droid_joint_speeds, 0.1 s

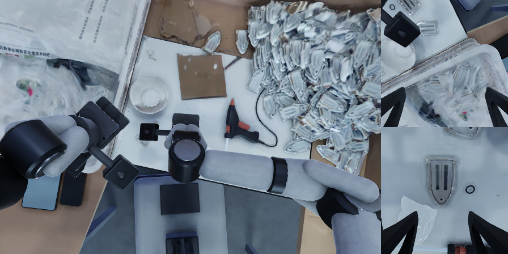R joints -49 25 -73 -113 -5 83 -53, 363 -17 74, -1 0 -100, 99 -12 -1, 56. L joints -45 78 -35 -142 -10 3 -89, 360 157 263, 2 -2 -100, -69 73 -3, 89. Camera 322 9 769, 10 -6 -99, -6 -100 6

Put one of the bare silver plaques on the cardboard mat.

[0.18, -0.25, -0.02, 0.33, -0.11, -0.05, 0.10, 0.36, 0.00, 0.00, 0.00, 0.00, 0.00, 0.00, 0.00, 0.01]
